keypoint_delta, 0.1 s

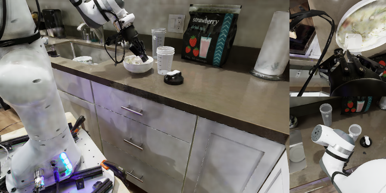R 1 260 806, 53 81 -23, 33 5 94, 21. Camera 352, 0 51 86, 100 0 0

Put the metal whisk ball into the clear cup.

R488480507502499504499499495
